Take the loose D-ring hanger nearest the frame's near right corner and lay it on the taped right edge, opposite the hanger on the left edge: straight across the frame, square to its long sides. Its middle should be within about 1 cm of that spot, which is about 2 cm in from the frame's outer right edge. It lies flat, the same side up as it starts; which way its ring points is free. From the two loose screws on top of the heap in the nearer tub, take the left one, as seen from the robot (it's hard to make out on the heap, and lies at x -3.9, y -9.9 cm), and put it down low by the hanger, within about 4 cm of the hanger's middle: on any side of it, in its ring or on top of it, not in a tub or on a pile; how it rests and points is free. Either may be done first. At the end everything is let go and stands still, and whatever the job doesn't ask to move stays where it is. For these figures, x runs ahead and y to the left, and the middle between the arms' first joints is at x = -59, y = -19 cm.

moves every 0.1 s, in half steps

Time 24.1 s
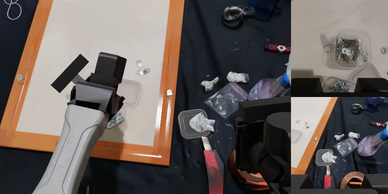C565 R549671303492571570599499512028 L476702333477587543566481573016

L498514498
L498514498
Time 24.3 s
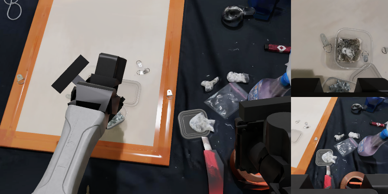C565 R549671303492571570599499512028 L476702332477587543566482573016

L498512498
L498512498
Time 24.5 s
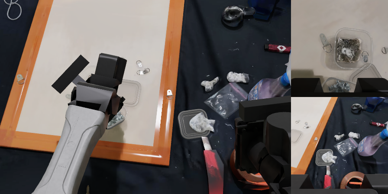C565 R549671303492571570599499512028 L476703333477587543566481573016

L498512496
L498508498
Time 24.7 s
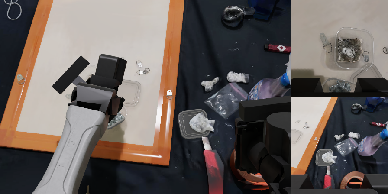C565 R549671303492571570599499512028 L476703333477587543566481573016

L498506498
L498506498
L498506498
L498506498
L498506498
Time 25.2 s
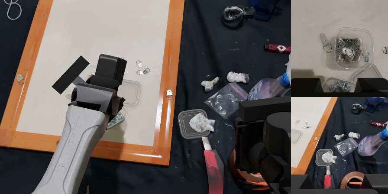C565 R549671303492571570599499512028 L476703333477587543566481573016

L498506498
L498508496
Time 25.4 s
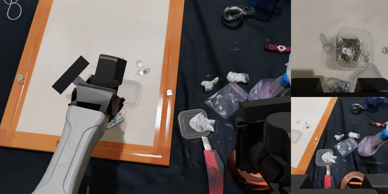C565 R549671303492571570599499512028 L476703333477587543566481573016

L498510498
L498512498
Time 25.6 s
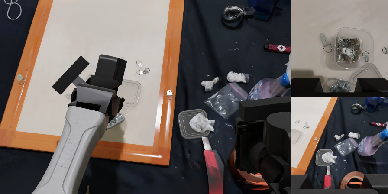C565 R549671304492571570599499512028 L476703333477587544566481573016

L498514496
L498516496
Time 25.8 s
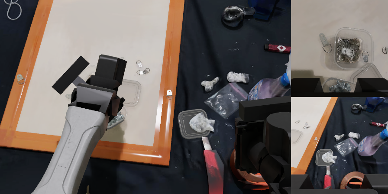C565 R549671304492571570599499512028 L476703333477587544566481573016

L500500500500500500500
hold
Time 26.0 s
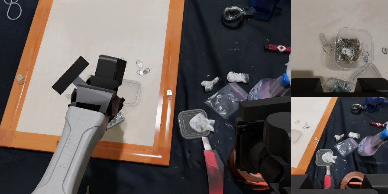C565 R549671304492571570599499512028 L476703333477587544566481573016

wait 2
L500500500500500500495
L500500500500500500495
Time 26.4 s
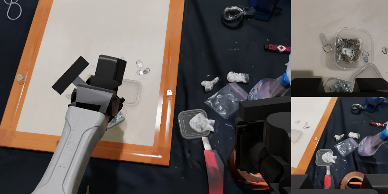C565 R549671304492571570599499512028 L476703333477587544566481573011

L500500500500500500495
L500500500500500500495
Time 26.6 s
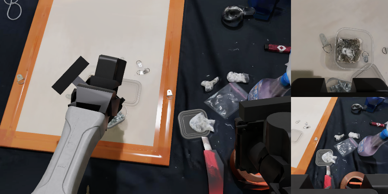C565 R549671304492571570599499512028 L476703333477587544566481573010

L500500500500500500495
hold
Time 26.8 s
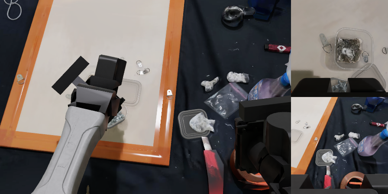C565 R549671304492571570599499512028 L476703333477587544566481573002

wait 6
L500484500502500498500
L500466500504500496500
L502444500508500492500
L502422500510500490500
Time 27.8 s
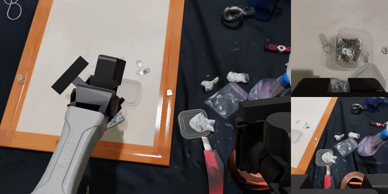C565 R549671304492571570599499512028 L476703333477587544566480573002

L502398500515500489500
L500380500517500487500
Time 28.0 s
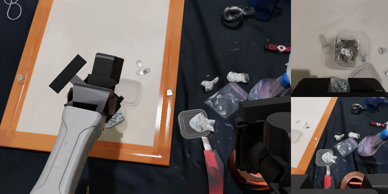C565 R549671304492571570599499512028 L476701333479587545566478572002

L512376501520512495500
L522380501520526505500
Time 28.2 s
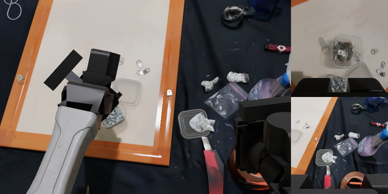C565 R549671304492571570599499512028 L476693333482585549566474570002

L546410504521536513500
L564436507521542517500
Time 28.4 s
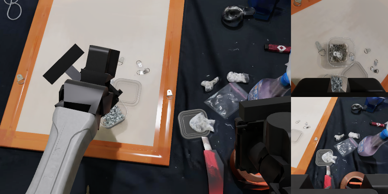C565 R549671304492571570599499512028 L477689334483583553572474564002

L584460508523546521500
L588474508523548523500
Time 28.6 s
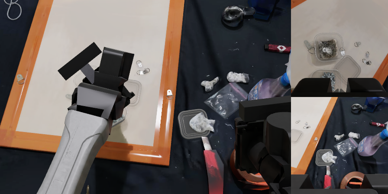C565 R549671304492571570599499512028 L484690333487581557581476554002

L579480514525546523500
L569474521527544523500
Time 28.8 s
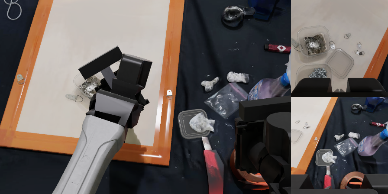C565 R549671304492571570599499512028 L491692333490579560588479542002

L565470527529542521500
L567470527529542521500
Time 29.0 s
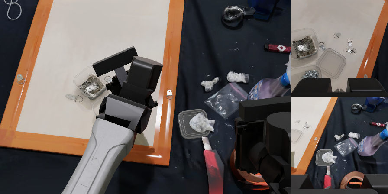C565 R549671304492571570599499512028 L495692335494575565593481531002

L569486525527544523500
L569502525525544523500
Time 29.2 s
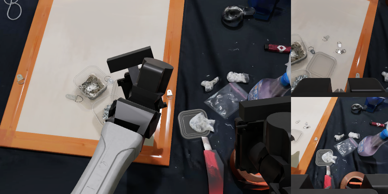C565 R549671304492571570599499512028 L500691336498571570597483520002

L557522529523542525500
L543540530519540523500
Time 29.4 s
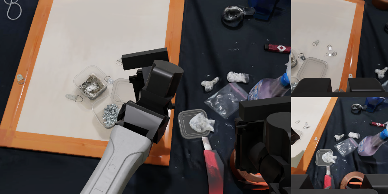C565 R549671304492571570599499512028 L505691338502567575599487509002

L529548525513532521500
L519550521507522514500
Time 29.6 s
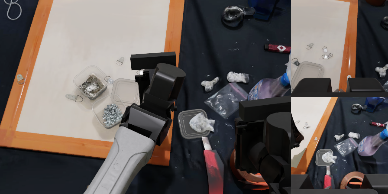C565 R549671304492571570599499512028 L506695340504565576600492501002

L515538517506514508500
L515528515506510504500
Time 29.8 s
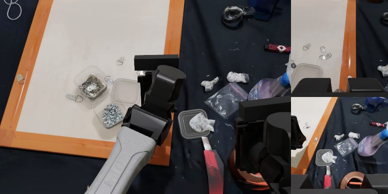C565 R549671304492571570599499512028 L506698341505565576600494498002

L515522513504506502500
L514522511
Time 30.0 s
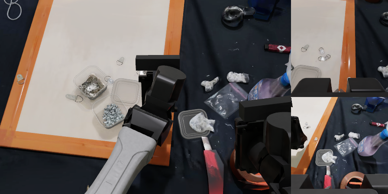C565 R549671304492571570599499512028 L507700342506564577600495497002

L512524509
L514518511
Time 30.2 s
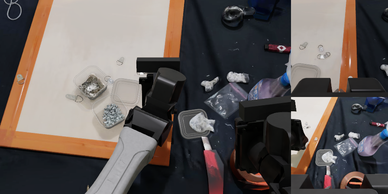C565 R549671304492571570599499512028 L506703342505565576600496497002

L515510515
L515498515506504498500
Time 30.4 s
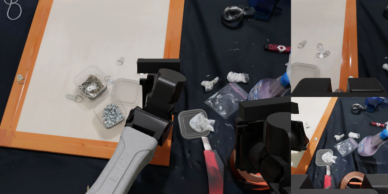C565 R549671304492571570599499512028 L507704343505565575600496497002

L513492513506504496500
L512490509506502498500
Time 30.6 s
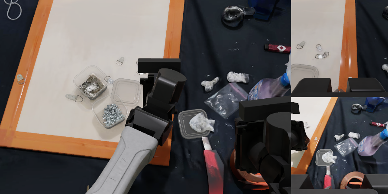C565 R549671304492571570599499512028 L507704343506565576600495496002

L512490509
L510492506
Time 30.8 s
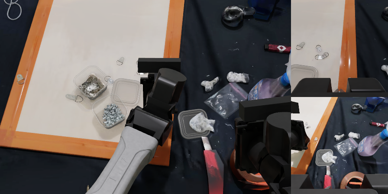C565 R549671304492571570599499512028 L507704343506565576600495496002

L508494506
L508494504
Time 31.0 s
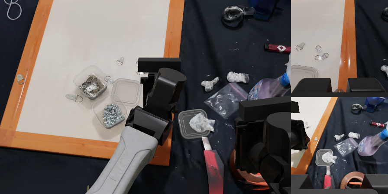C565 R549671304492571570599499512028 L507704344506564577600495496002

L508496504
L506498502
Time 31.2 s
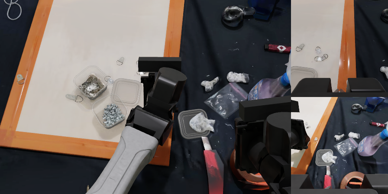C565 R549671304492571570599499512028 L508703344507563577600495496002

L504500500
hold
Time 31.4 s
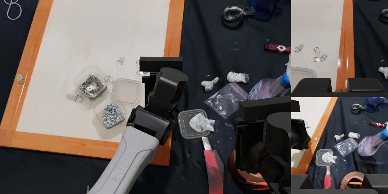C565 R549671304492571570599499512028 L508703344507563577600495496002

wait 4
L498506498
L498512496
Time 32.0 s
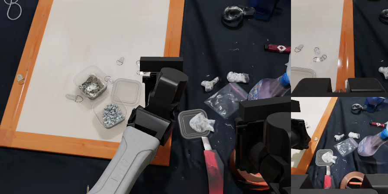C565 R549671304492571570599499512028 L509703344507563577600495496002

L498516496
L498520496
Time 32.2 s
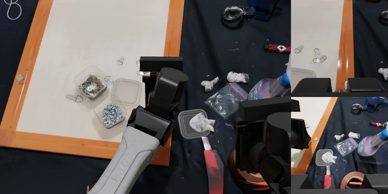C565 R549671304492571570599499512028 L509703345507562578600494496002

L498524492
L498526492
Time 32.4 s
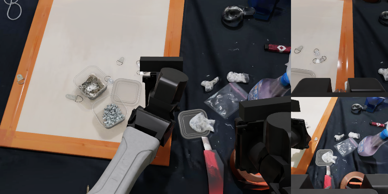C565 R549671304492571570599499512028 L509703345507562578600494496002

L496530490
L496532490
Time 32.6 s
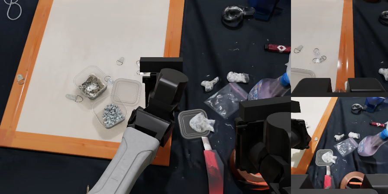C565 R549671304492571570599499512028 L509704345507562578600494496002

L496530490
L498528492
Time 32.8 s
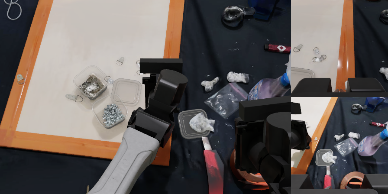C565 R549671304492571570599499512028 L509705345507562578600494496002

L498524492496502502511
L496522492496500500511
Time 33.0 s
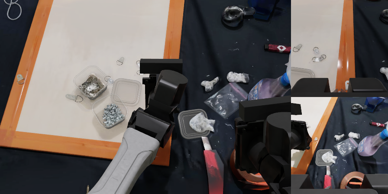C565 R549671304492571570599499512028 L509705345507562578600494496010

L496520490494500500508
L496518490
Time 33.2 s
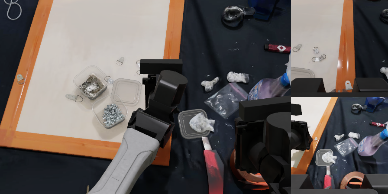C565 R549671304492571570599499512028 L509705345507562578600494496013

L496496490
L497476488
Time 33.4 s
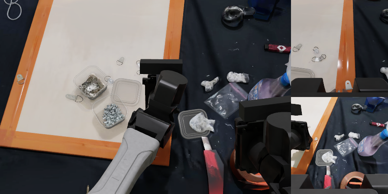C565 R549671304492571570599499512028 L509706345507562578600495496013

L493444478
L491410472
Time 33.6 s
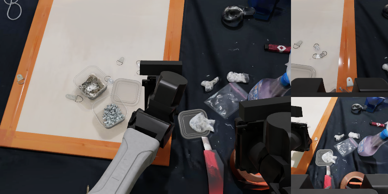C565 R549671304492571570599499512028 L508707343506565576600496496013

L486380447
L481354427504502496500
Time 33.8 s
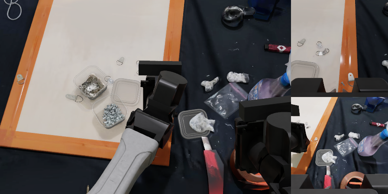C565 R549671304492571570599499512028 L506703339505567574600497496013

L487370439508500494500
L490382446510500494500
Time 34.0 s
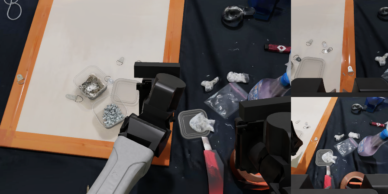C565 R549671304492571570599499512028 L505693334506565576600496495013

L489408443508500494500
L486446449
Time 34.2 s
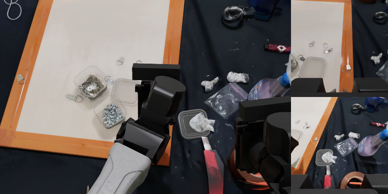C565 R549671304492571570599499512028 L504689330507565576600496494013

L491454470
L498454494506498494500
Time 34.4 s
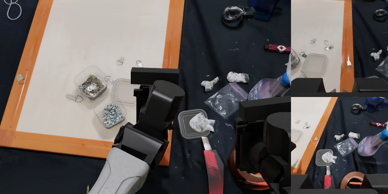C565 R549671304492571570599499512028 L504689328507565575600497494013

L498458496504496496500
L498458496504496496500
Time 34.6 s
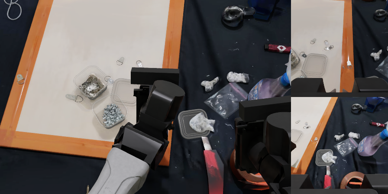C565 R549671304492571570599499512028 L504689328507565575600497494013

L498458496504496496500
L498458496506498496500
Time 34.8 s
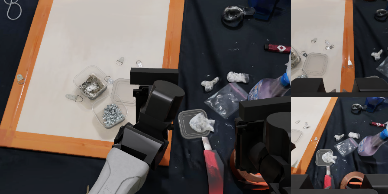C565 R549671304492571570599499512028 L503688328506565575600496495013

L502460498506500496500
L502472500
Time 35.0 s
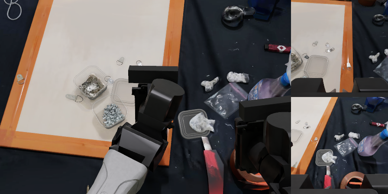C565 R549671304492571570599499512028 L503683328507563577600495495013

L500494500
L500510500
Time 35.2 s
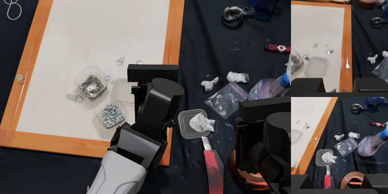C565 R549671304492571570599499512028 L504682328507563578600495495013

L500514500
L500514500
L500514500
L500514500
L500512500
L500512500
L500512500
L500512500
L500512500
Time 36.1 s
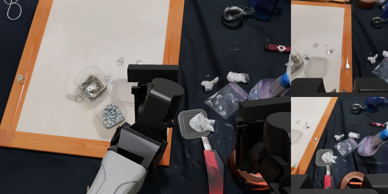C565 R549671304492571570599499512028 L503682327507563578600495495013

L500510500
L500508500
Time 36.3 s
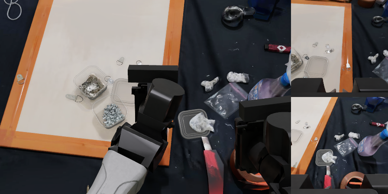C565 R549671304492571570599499512028 L503683327507563577600495495013

hold
hold
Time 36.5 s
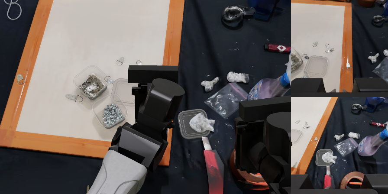C565 R549671304492571570599499512028 L503684327507563577600495495013

hold
hold
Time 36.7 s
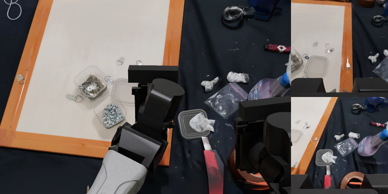C565 R549671304492571570599499512028 L503684327507563577600495495013

hold
hold
